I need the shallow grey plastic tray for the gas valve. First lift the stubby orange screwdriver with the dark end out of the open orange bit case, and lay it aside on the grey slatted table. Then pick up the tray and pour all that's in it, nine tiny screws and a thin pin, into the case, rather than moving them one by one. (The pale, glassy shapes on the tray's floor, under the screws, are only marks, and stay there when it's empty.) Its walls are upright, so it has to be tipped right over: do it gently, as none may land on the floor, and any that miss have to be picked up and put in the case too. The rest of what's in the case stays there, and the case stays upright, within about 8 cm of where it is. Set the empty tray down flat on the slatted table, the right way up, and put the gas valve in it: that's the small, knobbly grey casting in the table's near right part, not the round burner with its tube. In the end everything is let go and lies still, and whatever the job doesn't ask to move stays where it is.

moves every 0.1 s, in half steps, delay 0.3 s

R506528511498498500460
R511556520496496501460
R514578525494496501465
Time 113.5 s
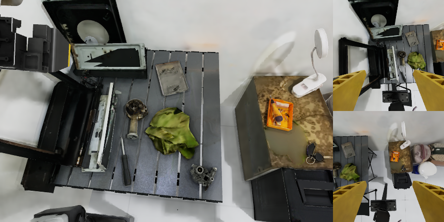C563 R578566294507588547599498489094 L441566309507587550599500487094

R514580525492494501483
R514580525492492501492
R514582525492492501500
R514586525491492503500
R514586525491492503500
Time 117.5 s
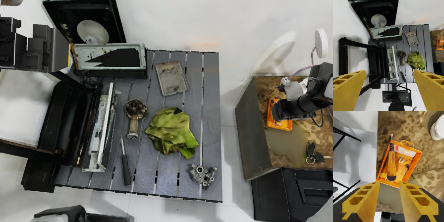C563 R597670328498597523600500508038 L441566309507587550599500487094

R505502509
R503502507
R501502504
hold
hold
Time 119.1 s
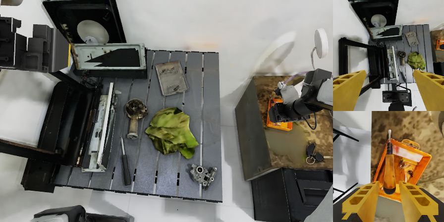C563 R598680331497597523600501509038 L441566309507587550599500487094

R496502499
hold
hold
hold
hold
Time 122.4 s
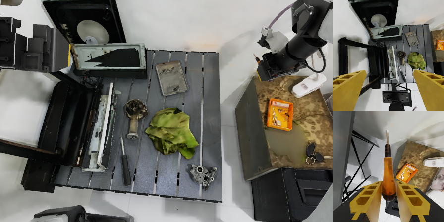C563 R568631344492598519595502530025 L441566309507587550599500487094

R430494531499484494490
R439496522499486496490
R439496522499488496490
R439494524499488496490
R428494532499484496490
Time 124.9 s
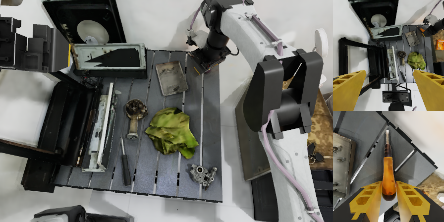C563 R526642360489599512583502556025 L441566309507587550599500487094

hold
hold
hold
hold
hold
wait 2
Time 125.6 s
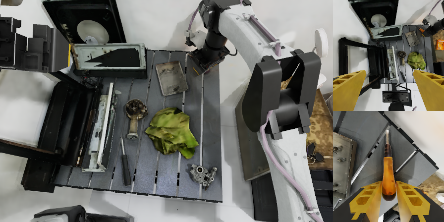C563 R526642360490599512582501557025 L441566309507587550599500487094

R502502500500500500515
R502502500500502500515
R502502500500502500513
hold
hold
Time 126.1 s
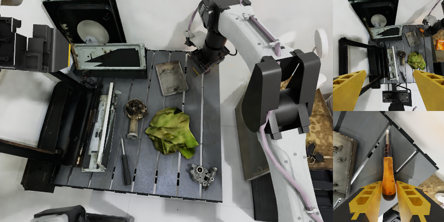C563 R526641360491599512582501558039 L441566309507587550599500487094

hold
R500492500502502500500
R500482500504502501500
R500458500508500501500
R500432500514500502500
R494402497521504508500
R487374496531508511500
R475384492538514517500
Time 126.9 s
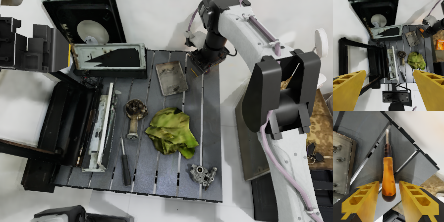C563 R526642359491599512582500558039 L441566309507587550599500487094

R466412486539518519500
R462450471533520520500
R464474463527522519500
R468480462527524519479
R471470467529526519479
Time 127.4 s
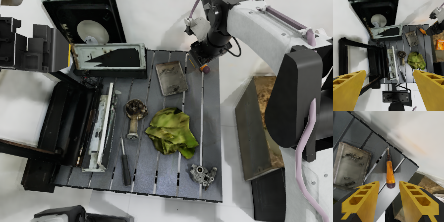C563 R521629360484591537586494551039 L441566309507587550599500487094

R473462471531526520489
R474460473533526520500
R474464473535526520500
R476468472537526521500
R488482476528522517500
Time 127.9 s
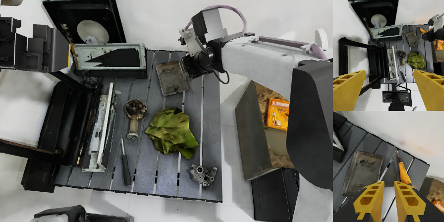C563 R514630354479579558592495539018 L441566309507587550599500487094

R497492481516518511500
R504492489511514508500
R503488494511512506500
R501494494509508506500
R499498492509508506500
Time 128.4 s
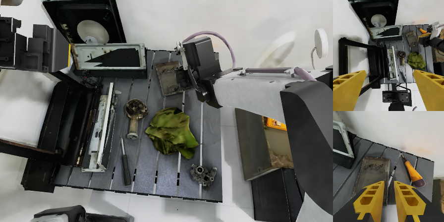C563 R509632351480566572596498529018 L441566309507587550599500487094

R499504492508506503500
R500510490506506503500
R499510492
R502512490
R504510490
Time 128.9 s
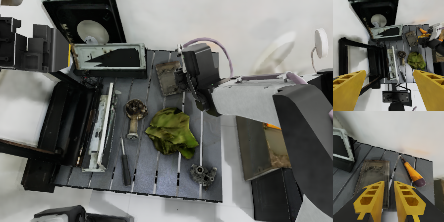C563 R509632351480560577597499526018 L441566309507587550599500487094

R503506492
R503506494
R501506494
R501504494
R501502496
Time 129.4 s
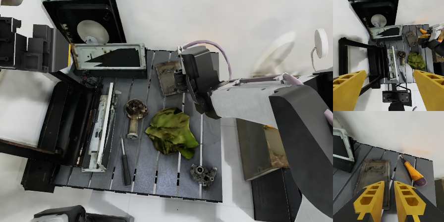C563 R509633350481560578597499525018 L441566309507587550599500487094

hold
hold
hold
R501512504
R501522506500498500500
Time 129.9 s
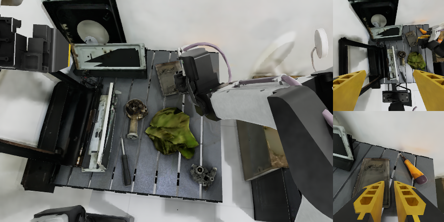C563 R509633350481561577597499524018 L441566309507587550599500487094

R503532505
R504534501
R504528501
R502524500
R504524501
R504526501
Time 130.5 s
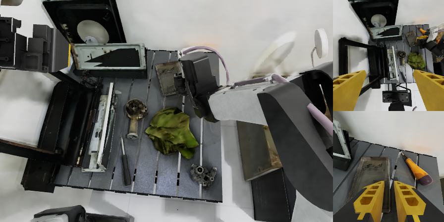C563 R509637350481560578597499524018 L441566309507587550599500487094

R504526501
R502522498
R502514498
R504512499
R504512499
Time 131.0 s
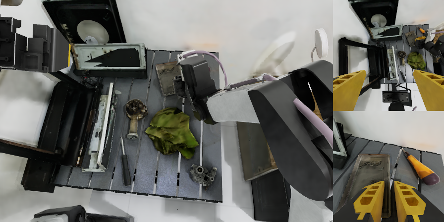C563 R508640351481559578597500524018 L441566309507587550599500487094

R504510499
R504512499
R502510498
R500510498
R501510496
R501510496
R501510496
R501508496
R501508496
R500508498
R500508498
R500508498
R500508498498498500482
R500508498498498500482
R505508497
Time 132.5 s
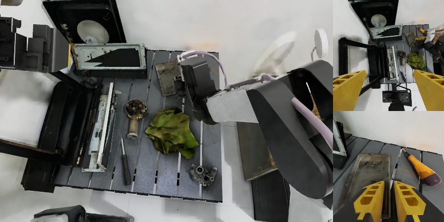C563 R508641351481559578597499524018 L441566309507587550599500487094

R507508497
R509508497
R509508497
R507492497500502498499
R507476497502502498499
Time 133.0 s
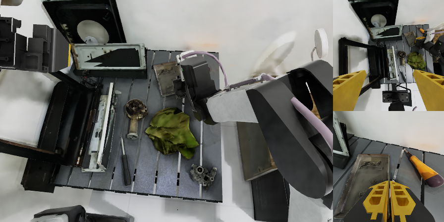C563 R507641351479559578597501526001 L441566309507587550599500487094

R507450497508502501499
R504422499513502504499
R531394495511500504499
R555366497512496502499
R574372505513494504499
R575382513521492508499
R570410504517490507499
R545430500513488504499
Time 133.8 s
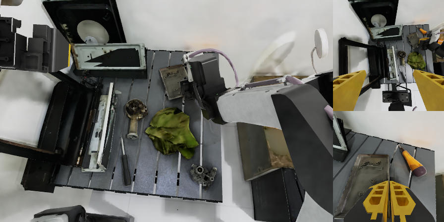C563 R517635347481564575597499526001 L441566309507587550599500487094

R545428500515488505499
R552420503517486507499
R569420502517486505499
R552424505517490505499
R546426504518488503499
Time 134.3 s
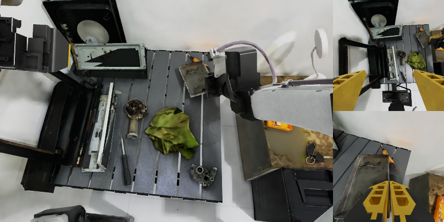C563 R532633345477565572595501530001 L441566309507587550599500487094

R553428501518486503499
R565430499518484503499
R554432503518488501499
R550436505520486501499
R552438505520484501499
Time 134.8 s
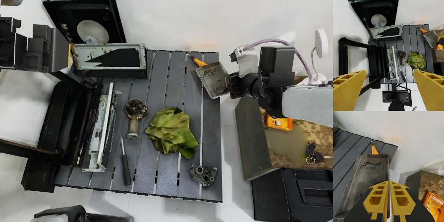C563 R548632343474567570594503533001 L441566309507587550599500487094

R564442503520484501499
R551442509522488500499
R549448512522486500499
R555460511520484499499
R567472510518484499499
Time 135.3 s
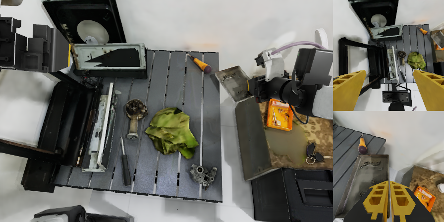C563 R563633340470566569593504536001 L441566309507587550599500487094

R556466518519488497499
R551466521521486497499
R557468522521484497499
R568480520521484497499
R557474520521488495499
